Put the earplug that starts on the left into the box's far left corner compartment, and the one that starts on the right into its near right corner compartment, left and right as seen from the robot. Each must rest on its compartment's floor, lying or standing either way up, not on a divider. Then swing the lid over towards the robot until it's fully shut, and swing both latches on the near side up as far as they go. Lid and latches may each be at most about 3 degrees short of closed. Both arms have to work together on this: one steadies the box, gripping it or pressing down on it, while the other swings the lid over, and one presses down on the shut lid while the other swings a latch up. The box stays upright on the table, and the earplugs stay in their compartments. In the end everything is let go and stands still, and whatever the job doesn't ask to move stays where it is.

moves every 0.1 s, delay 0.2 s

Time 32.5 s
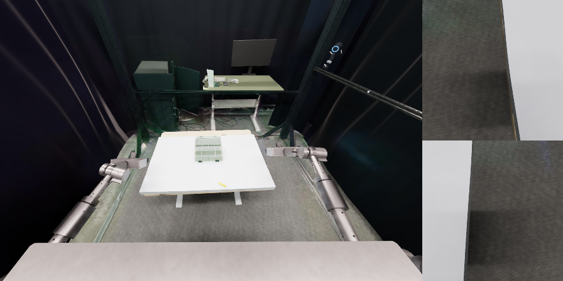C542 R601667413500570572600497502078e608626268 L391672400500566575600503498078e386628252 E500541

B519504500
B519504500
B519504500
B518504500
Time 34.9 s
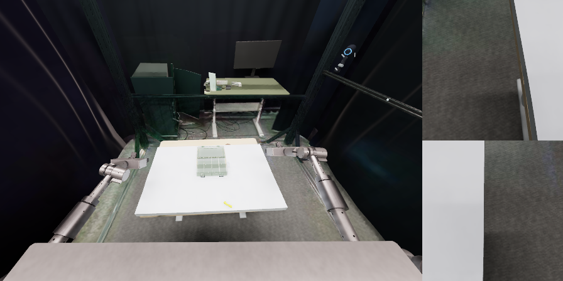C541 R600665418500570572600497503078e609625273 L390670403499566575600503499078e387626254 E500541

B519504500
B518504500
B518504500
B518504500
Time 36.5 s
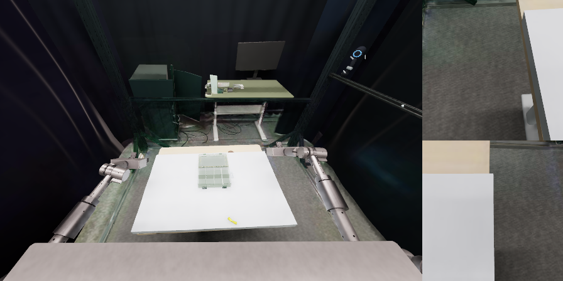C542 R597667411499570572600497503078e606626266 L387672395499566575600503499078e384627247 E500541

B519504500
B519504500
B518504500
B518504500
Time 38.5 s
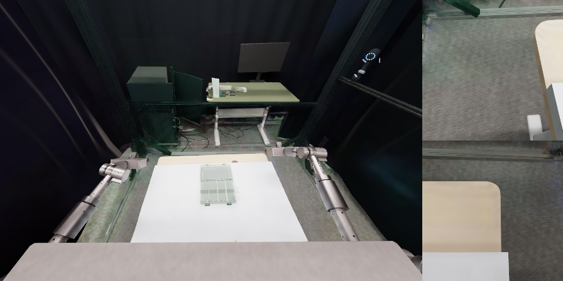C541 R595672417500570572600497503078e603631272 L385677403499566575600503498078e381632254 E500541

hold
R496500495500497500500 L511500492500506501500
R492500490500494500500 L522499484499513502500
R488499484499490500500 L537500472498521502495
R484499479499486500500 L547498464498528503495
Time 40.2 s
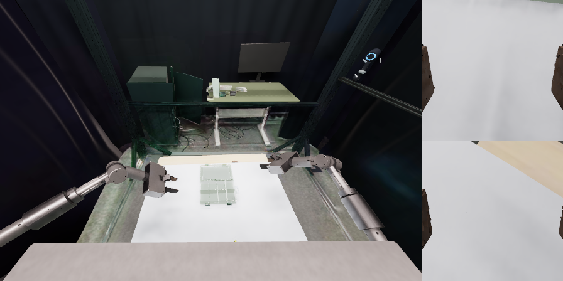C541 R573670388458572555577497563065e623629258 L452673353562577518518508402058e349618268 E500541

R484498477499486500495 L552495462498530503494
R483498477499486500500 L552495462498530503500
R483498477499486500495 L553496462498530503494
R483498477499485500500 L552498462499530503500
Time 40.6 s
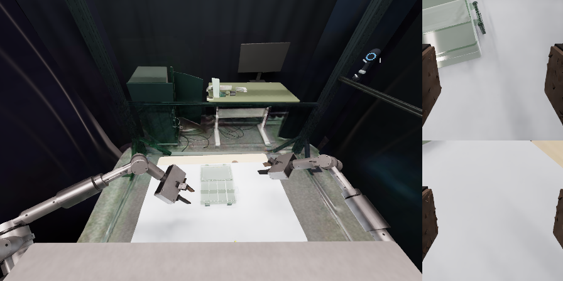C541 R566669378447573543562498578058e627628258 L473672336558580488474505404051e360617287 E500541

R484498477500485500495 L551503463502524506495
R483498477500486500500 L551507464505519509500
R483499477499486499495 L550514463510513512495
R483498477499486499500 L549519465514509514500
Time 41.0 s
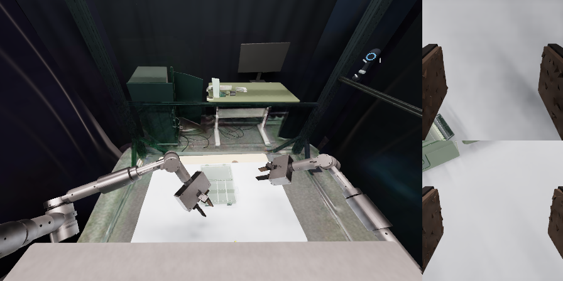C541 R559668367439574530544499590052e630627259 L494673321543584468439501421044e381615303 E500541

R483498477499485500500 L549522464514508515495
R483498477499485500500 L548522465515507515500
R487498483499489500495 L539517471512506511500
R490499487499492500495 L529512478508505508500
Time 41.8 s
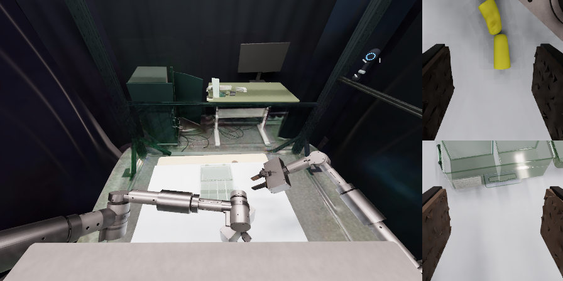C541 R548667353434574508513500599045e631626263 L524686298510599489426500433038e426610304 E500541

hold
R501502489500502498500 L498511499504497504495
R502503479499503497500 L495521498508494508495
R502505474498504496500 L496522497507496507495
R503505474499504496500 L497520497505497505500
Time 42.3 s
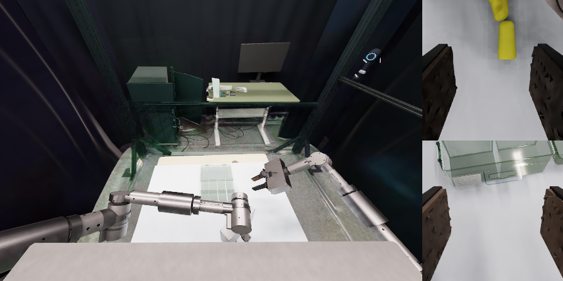C541 R549667351435576510515500599045e632626261 L523689300506600494429500430035e427610303 E500541

R503505474499504496500 L499516498503498502500e507495502
R503505475499504496500 L500512499e504494506
R502505475499504497500 L501507501500501500493
R502505474499504497500 L500505501500500500493
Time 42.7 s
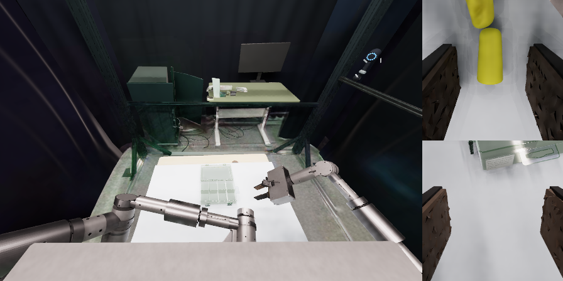C541 R550669341440579511520501598045e633626252 L522697298500600500431500427032e432610300 E500541

R502505474498504496500 L500502500500500500478
R503504474498504496500 L500502501501500500480
R503504474499504496500 L500501501500500500494e501494508
R502505474499504496500 L500500502e501492509
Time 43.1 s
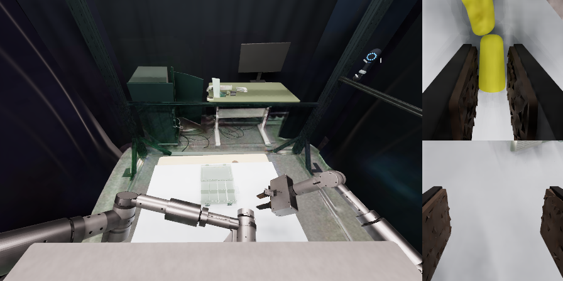C541 R551671329446583514527502596045e634624240 L522698297500600499431500427009e432609302 E500541

R502505474499504496500 L500484501
R503505475499504497500 L499474501
R503505475499504497500 L498463506501499500500
R502505474499504496500 L495457512501498500500
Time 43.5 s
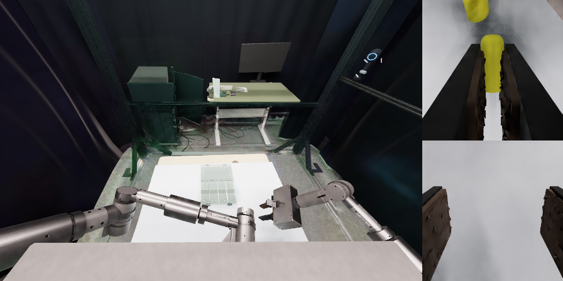C541 R552673318451586515532501595045e634622229 L521694297500600499431499427005e432607305 E500541

R502504474498504496500 L486471529500491499500
R502504474498504496500 L477487544500484500500
R503504474499504496500 L471497553500481501500e472497517
R502505474499503497500 L471499553500482500500
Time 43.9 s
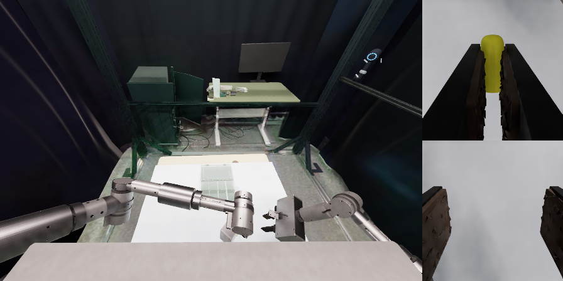C541 R553674308457589517538501592045e633618219 L518681306501600500438500421005e427604311 E500541

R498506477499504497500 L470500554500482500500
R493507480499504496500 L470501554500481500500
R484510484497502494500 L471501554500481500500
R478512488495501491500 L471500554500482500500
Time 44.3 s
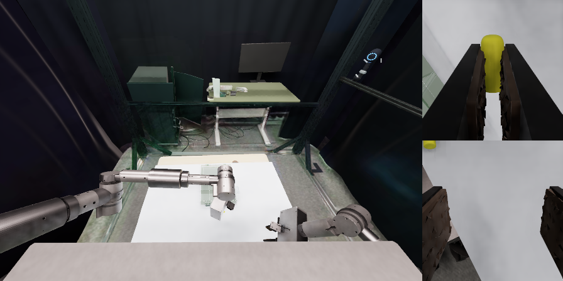C541 R552677298463591518543500590045e630615210 L505680328500600500462500408005e416602317 E500541

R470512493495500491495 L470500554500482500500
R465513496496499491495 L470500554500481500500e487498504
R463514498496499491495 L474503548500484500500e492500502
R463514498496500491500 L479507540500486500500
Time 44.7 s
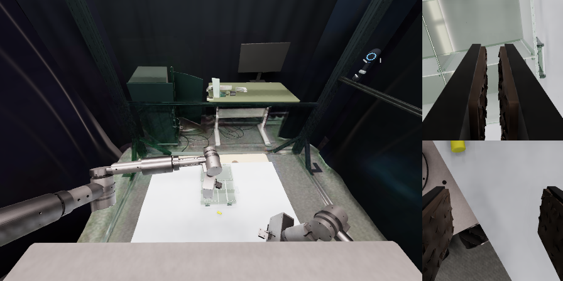C541 R543682293475596512545500589042e618621213 L493680350500600500488500401004e408601320 E500541

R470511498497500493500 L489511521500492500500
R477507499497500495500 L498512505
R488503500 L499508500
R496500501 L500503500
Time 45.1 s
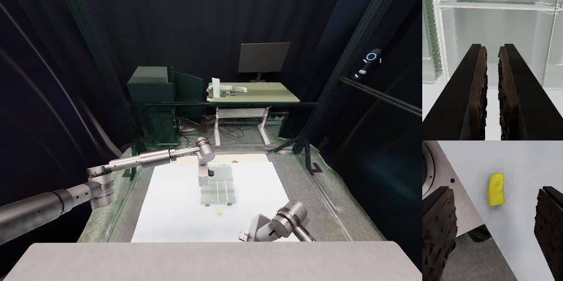C541 R530687292486599507544500590039e603628222 L485683364500600500505500400004e406600321 E500541

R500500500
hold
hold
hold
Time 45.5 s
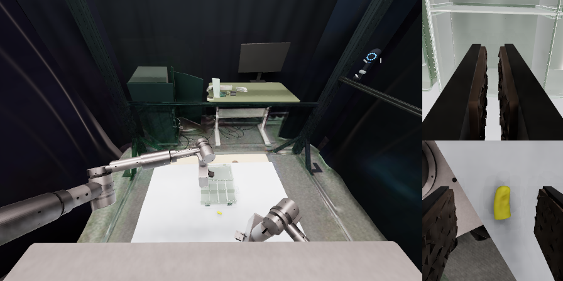C541 R528688292488599505544501590038e600629224 L486684364500600500505500400004e406601320 E500541

L505498490500505499505
L510497481500510498505
L517495467499517496513
L522493458498522495511
L523496456498523495513
L521499459499522495510
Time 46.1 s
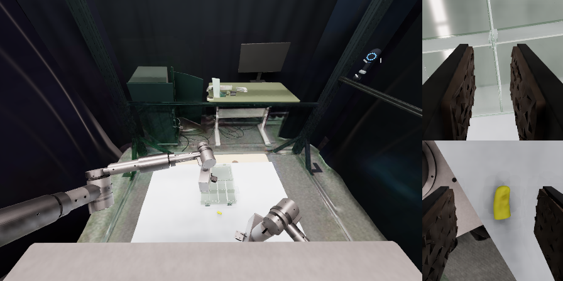C541 R528688292488599505544501590038e600629224 L491682354504600499485500401018e405603319 E500541

L519505462499519496508
L518509465499517496500
L514509473499513497500
L510507481499509498500e505508491
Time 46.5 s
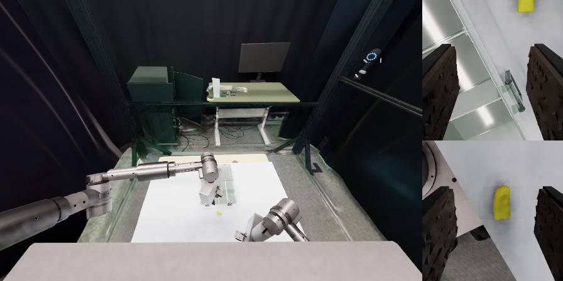C541 R528688292488599505544501590038e600629224 L500683338510599495456500410033e405605316 E500541

L505504490499504499500e504506493
L501502496
hold
hold
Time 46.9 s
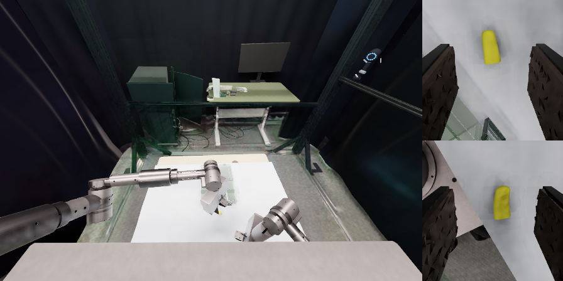C541 R528688292488599505544501590038e600629224 L504685330512599492445500416034e407608314 E500541

hold
L500502500501499501500
L500504500
L501505500501498502500
L501504500
L501504499500499501500
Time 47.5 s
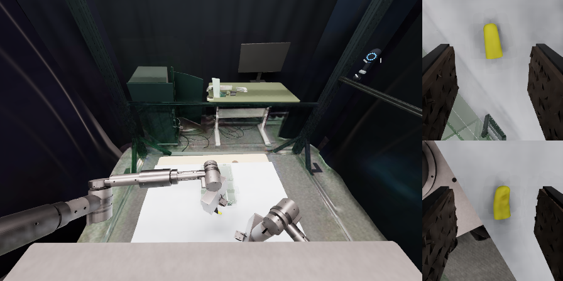C541 R528688292488599505544501590038e600629224 L504686331511599493447501415034e407608314 E500541

L500505500501498501500
L500505500501498502500
L500504500
L501504499501498501500
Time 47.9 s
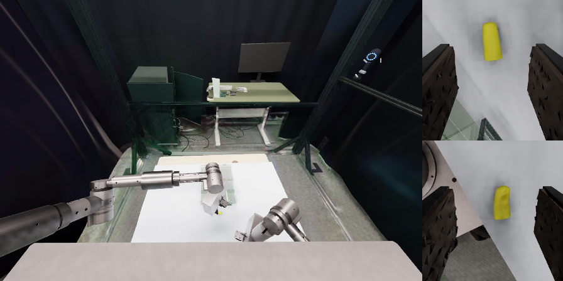C541 R528688292488599505544501590038e600629224 L504688331509599495450500414034e409608313 E500541

L501504500
L501505499501498501500
L500504500
L500504500500499502495
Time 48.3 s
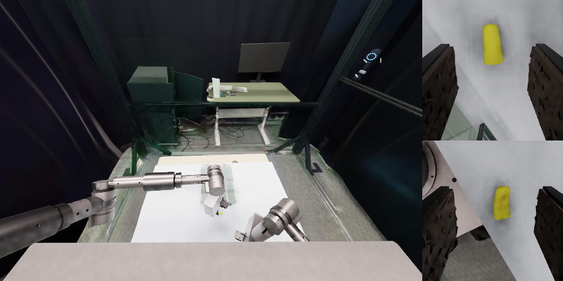C541 R528688292488599505544501590038e600629224 L504690331507600496452500412034e410608312 E500541

L500505500501498502495
L501505499501498502500
L501504499
L501504500501498501500
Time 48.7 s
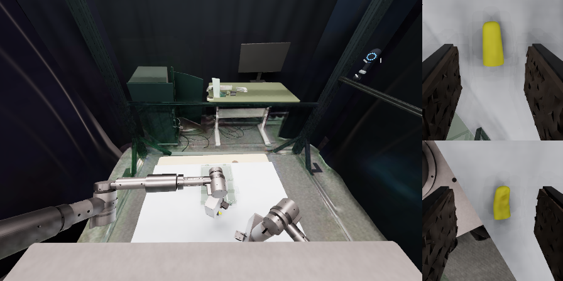C541 R528688292488599505544501590038e600629224 L504692331505600497454500411030e412609312 E500541

L500505500501497501500
L500505499501498502500
L500504500
L501504500500499501500
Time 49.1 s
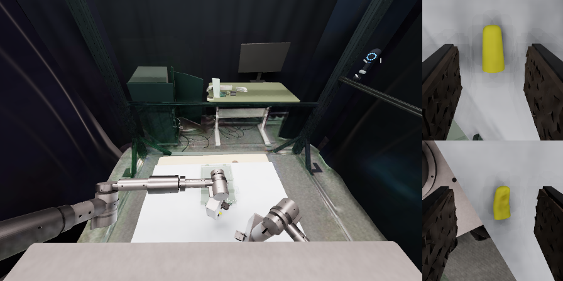C541 R528688292488599505544501590038e600629224 L504694330503600499457500410030e414609311 E500541

L500505500501498501500
L501505500501498502500
L501504499
L501502499500499500494
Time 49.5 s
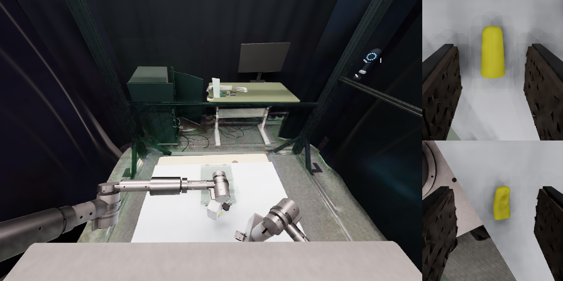C541 R528688292488599505544501590038e600629224 L504696330501600500459500409030e415609310 E500541

L500502500500499500494
L500503501
L500503500
L500502500
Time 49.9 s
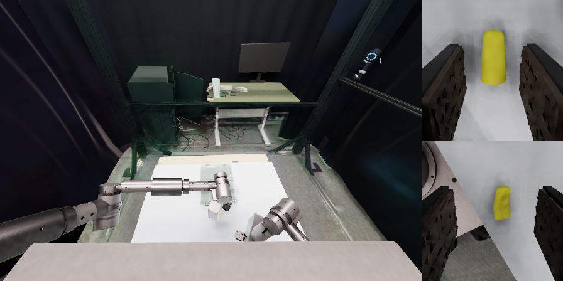C541 R528688292488599505544501590038e600629224 L504697330500600500460500408025e416609310 E500541

L500502500
L500503500
L500503500
L500502500
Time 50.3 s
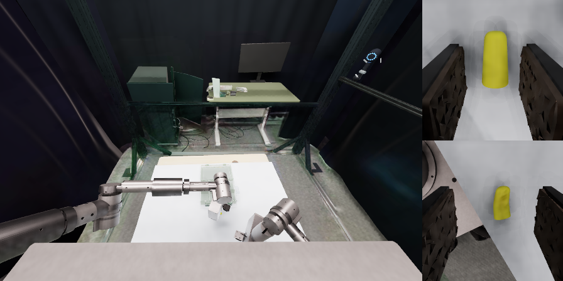C541 R528688292488599505544501590038e600629224 L504697331500600500460500408025e417609310 E500541

L500500500
hold
hold
L500499500
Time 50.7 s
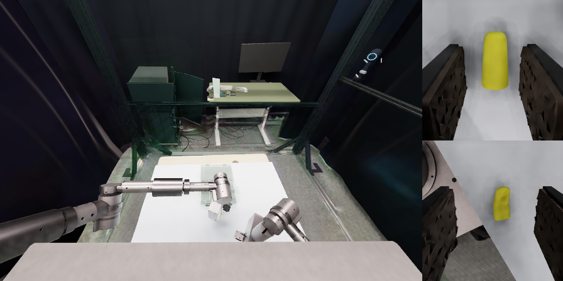C541 R528688292488599505544501590038e600629224 L504698331500600500460500408025e417609310 E500541

L499498499
hold
hold
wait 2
L500500501500500500482
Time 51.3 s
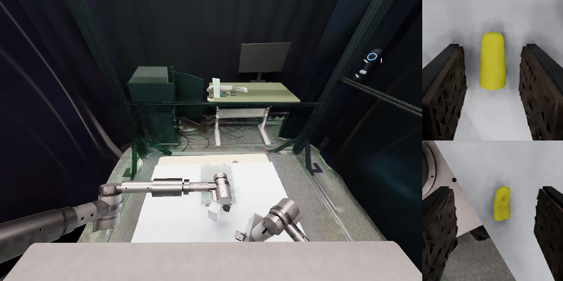C541 R528688292488599505544501590038e600629224 L504697330500600500460500408025e417609310 E500541

L500500500500500500482
L500500500500500500494
hold
hold
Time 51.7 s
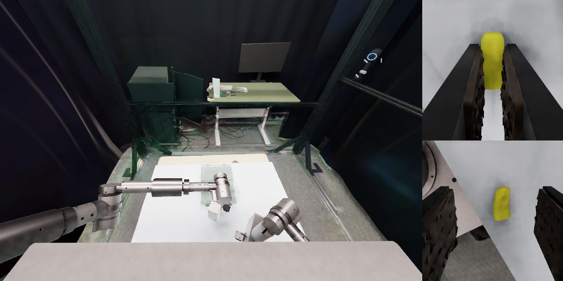C541 R528688292488599505544501590038e600629224 L504697330500600500460500408006e417609310 E500541

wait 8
L500492500
L501483500
L500471500
L500463501
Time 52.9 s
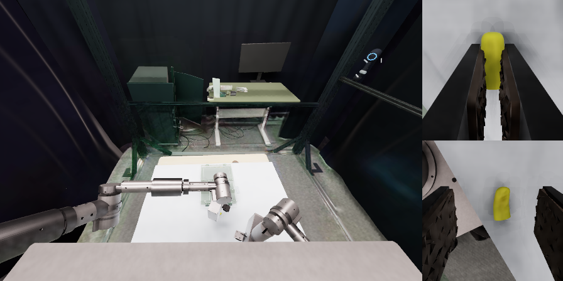C541 R528688292488599505544501590038e600629224 L504695330500600500460500408005e416609310 E500541

L495470512500496500500
L490479521500492500500
R502506500499501496494 L484490532500488500500
R503512501497502493494 L481497538500485500500
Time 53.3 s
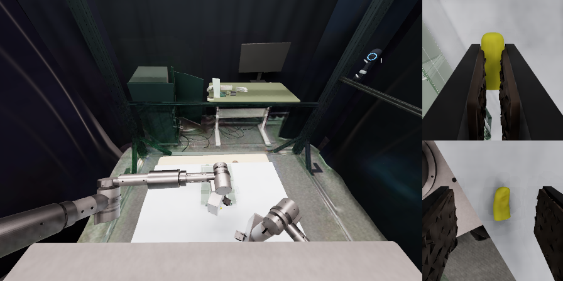C541 R528688292488599505544501590038e599630225 L503683333500600499464499407005e414606314 E500541

R502513501496503492494 L479500541501484500500
R503513501495504492495 L479500541501485500500
R501510501497502495500 L479500541500485500500
R499507501 L479500541500485500500e496497504
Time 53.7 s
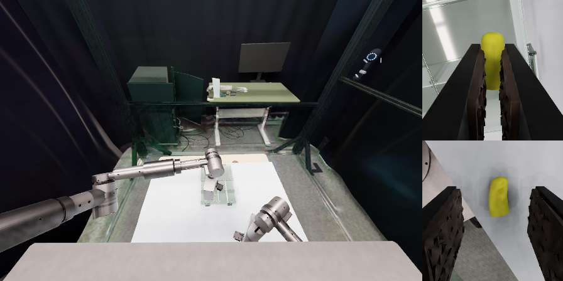C541 R529692292498600501548500588031e596630227 L495681348500600500484500401005e410604317 E500541

R500507500500500500495 L485507529500489500500e499501500
R500507500500500500495 L492514517500493500500
R500504500 L497510506
L499503501
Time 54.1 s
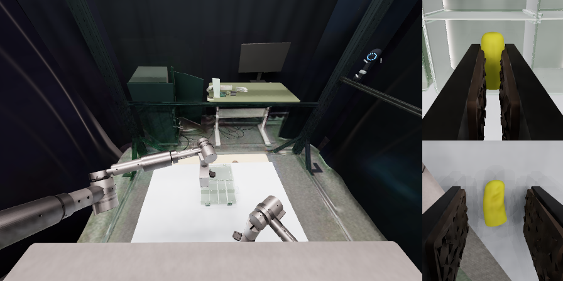C541 R530695292501600500549500587027e593631229 L487683363500600500503500400005e408603318 E500541

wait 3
L500502500
L499504500
L499505499
R500501500 L499505499
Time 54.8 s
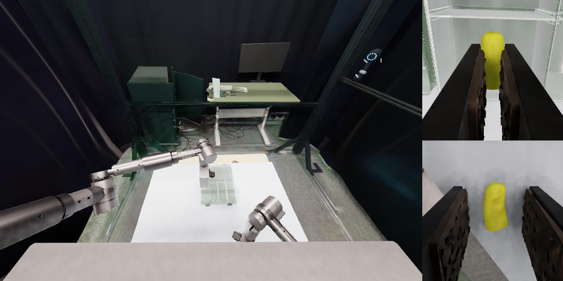C541 R529696292501600500549500587026e593631229 L486685364500600500505500400005e408603318 E500541

L499503500
L499503500
L500504500
R500501500 L500505500
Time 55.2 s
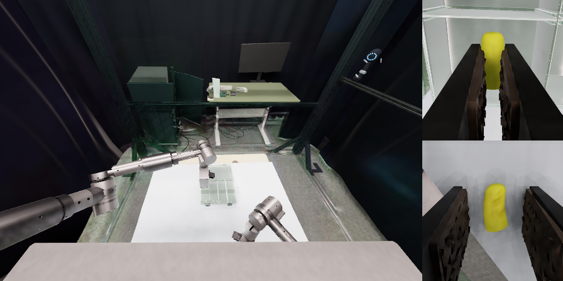C541 R529696292501600500549500587026e593631229 L486686364500600500505500400005e408604318 E500541

L500505500
L500503500
R500501500 L500503500
L500505500
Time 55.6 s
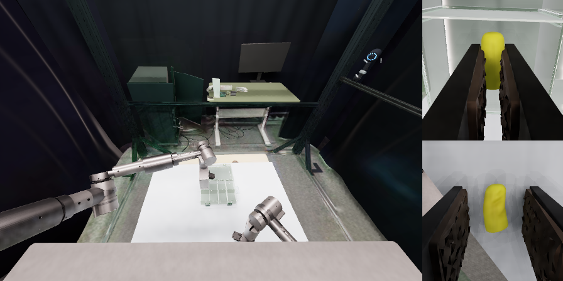C541 R529696292501600500549500587026e593631229 L486688364500600500505500400005e409604317 E500541

L500505499
R500501500 L500505499
L500503500
L500503500
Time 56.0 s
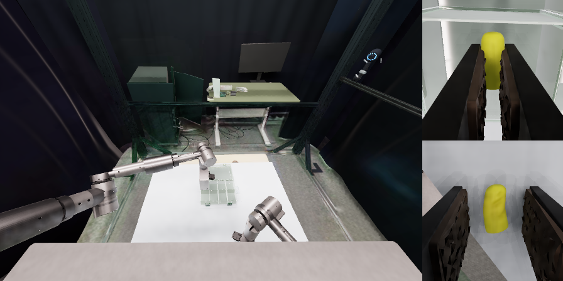C541 R529696292501600500549500587026e593631229 L486690364500600500505500400005e409604317 E500541

R500501500 L500504500
R500502500 L500505500
L500505500
L500503500
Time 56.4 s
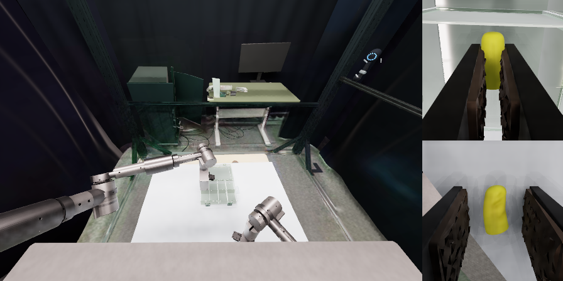C541 R529697292501600500549500587026e593631229 L486691364500600500505500400005e409605317 E500541

L500504500
L500505500
R500502500 L499505500
L500504500
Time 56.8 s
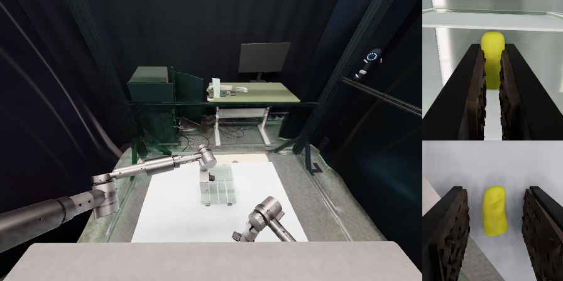C541 R529697292501600500549500587026e593631229 L486693364500600500505500400005e410605316 E500541

L500505500
R500502500 L500505500
R500502500 L500504499
R500502500 L500503499
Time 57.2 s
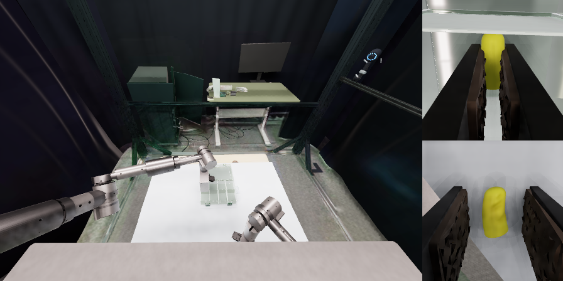C541 R529697292501600500549500587026e594631229 L486695364500600500505500400005e410605316 E500541

R500500500 L500500500
R500500500 L500500500
hold
hold
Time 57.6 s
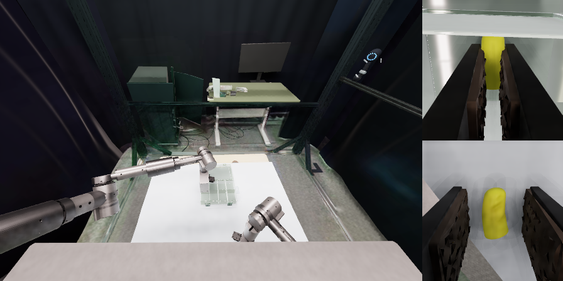C541 R529697292501600500549500587026e594631229 L486695363500600500505500400005e410605316 E500541

R500500500500500500494 L500501500
R499500501500500500494 L500503501
R499500500500500500484 L500502500500500500514
R500500500500500500485 L500501500500500500514
L500498500500500500505
L500495500
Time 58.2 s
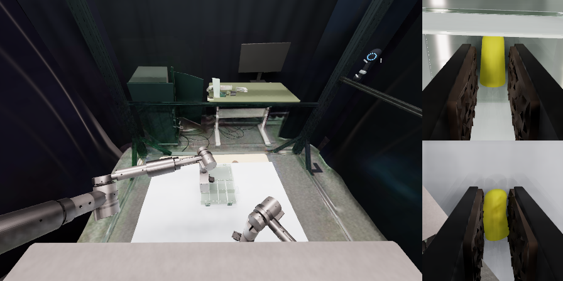C541 R529697293501600500549500587008e594631230 L486696364500600500505500400016e411605316 E500541

L500497500
hold
R500500500500500500508
hold
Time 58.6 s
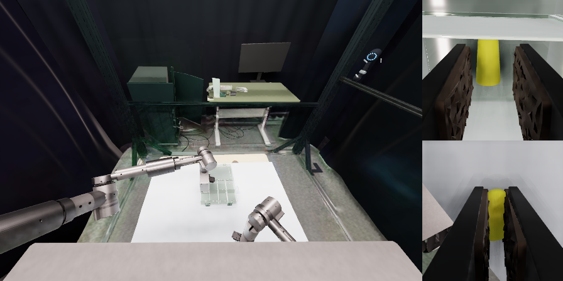C541 R529697293501600500549500587006e594631229 L486695363500600500504500400019e410605316 E500541

R500491500 L500495500
R500482500 L500490500
R500471502 L500483500
R499464504 L500478500
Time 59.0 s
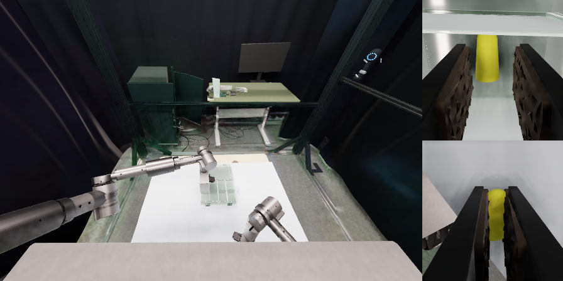C541 R530696292501600499549500587006e593631230 L486694363500600500504500400019e410605316 E500541

R497470517500496500500 L500476501
R496479528500492500500 L499477501
R495489540501489500500 L498485503498495497500
R494496547501487501500 L497492504496490494500
